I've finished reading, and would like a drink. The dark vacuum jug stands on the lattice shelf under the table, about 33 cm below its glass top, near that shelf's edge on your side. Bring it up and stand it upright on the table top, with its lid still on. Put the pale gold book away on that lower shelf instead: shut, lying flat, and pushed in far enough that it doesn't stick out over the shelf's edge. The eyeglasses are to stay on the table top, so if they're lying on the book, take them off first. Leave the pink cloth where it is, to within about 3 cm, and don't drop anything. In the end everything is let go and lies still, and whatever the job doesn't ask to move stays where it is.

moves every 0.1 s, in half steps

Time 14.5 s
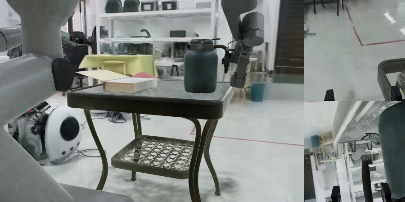C511 R577517515506544589401490512050e538421429 L412496618546523586589497454071e352496489

R497494504
R496498502
hold
hold
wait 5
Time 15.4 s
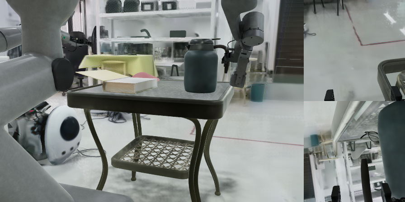C511 R577517515506544590401490512050e538420430 L412496618546523586589497454071e352496489

R495502498501504506500
R490504494502508515500
R480506488504514532506
R475508484506520545506
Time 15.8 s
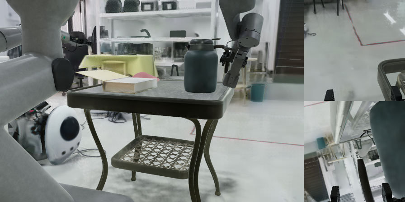C511 R575517514506543590404478517052e538420430 L412496618546523586589497454071e352496489

R464510481508528560507 L501502497500504500491
R457514476510534572500 L501506493500508500491
R451514472512536580505 L498512488500514500485
R450516471514538584500 L497520481500520500489
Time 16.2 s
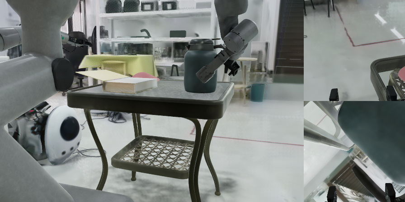C511 R566519509508538592440428535060e538419429 L413497616553522582584496446057e348496489

R447516470512540585505 L495526475501528502485
R447516470512540585500 L497532470499534503489
R447516470512538585505 L495534466500536504485
R450516471512540585500 L495534466502538504489
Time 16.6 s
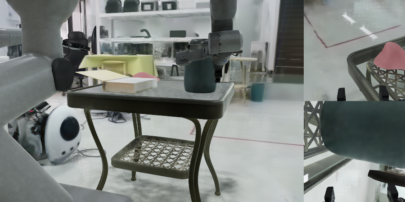C511 R558521504513535593496407536064e537420428 L414501610570522568570497429042e340493491

R447516470512540585506 L497536465501540502485
R446518468512538585500 L498534467501540502489
R445516471512538585500 L498532467501540502484
R444514476511536586500 L498532467501540502489
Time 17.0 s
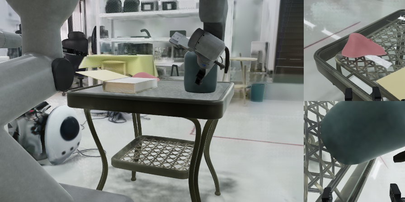C511 R547524498518536591566427516070e537421426 L414508600588522541543498410022e333488498

R438510486510532588500 L499532469501540502485
R437506494508530589500 L500530468501540502490
R435500506508526589500 L501528470501540502489
R431496515508522589500 L501528470501540502494
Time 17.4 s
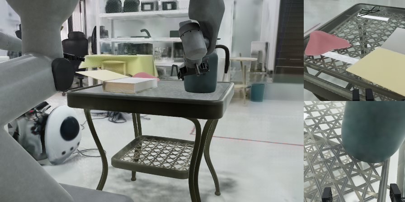C511 R535526498513542590598483494070e537421427 L414515592597522513513499401005e333485508

R429490525511520590500 L501528472501536502493e511472565
R427486529512520592500 L503528473500532500500e513470561
R424486535512520596500 L501534477501526502500
R418484543512522605500 L506532481501522502500
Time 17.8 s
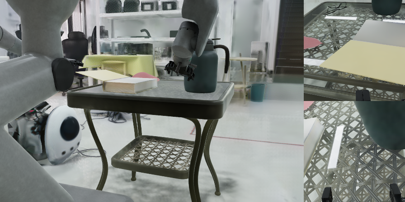C511 R522526502501543590590539481070e537423426 L415521586597521492492500400000e336480519

R417484564512522610500 L511532483501514502500
R417484582513522607500 L505538484500508504500
R430488593512516587500 L507534484
R442500594507512574500 L511532487
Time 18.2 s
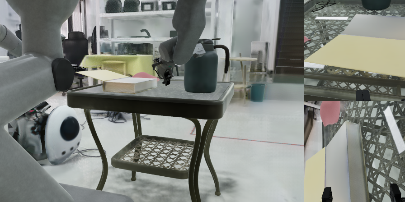C511 R505526516485534593539588474070e533434417 L417527583597522487487500401000e338478523

R459502591505510559500 L510526490
R467502585504506548500 L510520492e501492511
R480500563503504535500 L506514494e495488512
R487498543503504521500 L499514494
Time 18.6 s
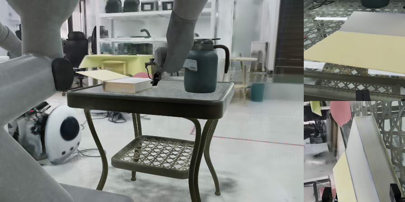C511 R498527530478527594508596474070e526450413 L418531581597522487487500401000e340477524

R495502521500504509500e479530491 L499506498
R501502506e485516490
R506500499
R504502498
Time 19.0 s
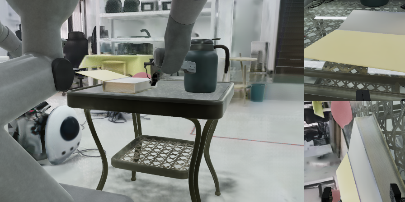C511 R498527532479526594505596474070e524454412 L418531581597522487487500401000e340477525

hold
hold
L511502499
L523504496
L550508491
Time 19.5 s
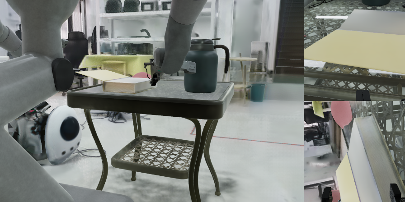C511 R498527532479526594505596474070e524454412 L421532581597523488487500401000e340478525

L567510486
L571492484500502500500
L562476484501502502500e486492503
L550444479501500506500e450480496
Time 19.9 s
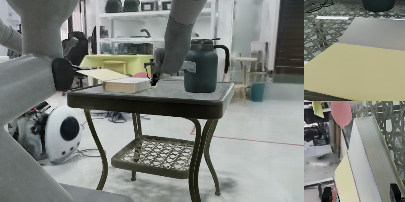C511 R498527532479526594506596474070e524454412 L434529579596524488488499401000e341478524

L539420476501500511500
L547406469503500510500
L558412464502500512500
L574424457502498512500
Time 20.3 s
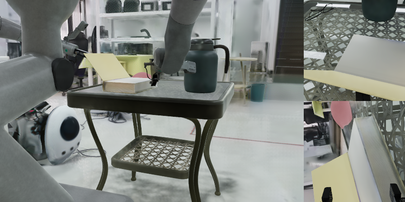C511 R498527532479526594506596474070e524454412 L445513574594533491491499400000e332473524

L585436455504498511500
L595458448504500511500
L603472446501500511500
L604498445501498511500
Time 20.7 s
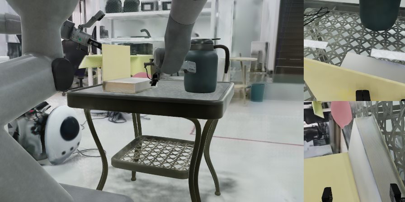C511 R498527532479526594506596474070e524454412 L463507566590542494494500400000e337475526

L603514446502498512500
L593538449501498513500
L587552454501498513500e581530494
L567568463499498514500e571528488
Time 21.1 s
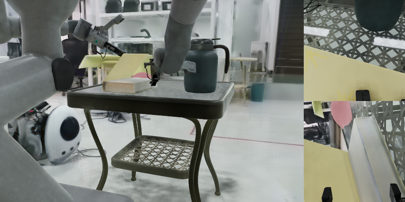C511 R498527532479526594506596474070e524454412 L481515557586551497496501400000e351479527

L554570466498498513500
L536570478498498513500
L526566481499498510500
L515554490499498507500
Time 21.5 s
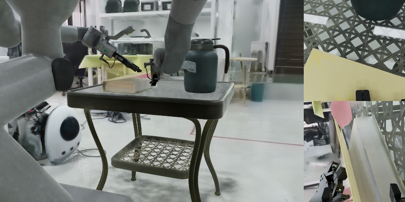C511 R498527532479526594506596474070e524454412 L488527554582557499498501400000e360482525

L509544491
L504526495499500503514
L500514496499500503507
L489486501498498501518
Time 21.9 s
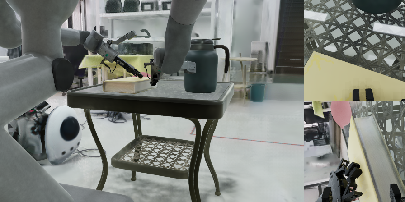C511 R498527532479526594506596474070e524454412 L489533553581559499498500400008e362483524

L477466508498498501513
L458460523487490501529
L443464534474482503521
L429486541463470507532
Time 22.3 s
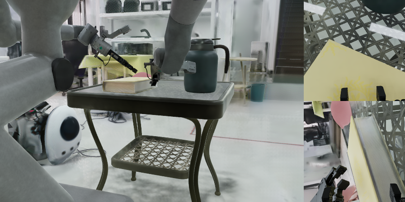C511 R498527532479526594506596474070e524454412 L479526558579561498508487401039e356482524

L426502543454464507522
L423510542451464506527
L425510546454464507516
L442510536464472506510
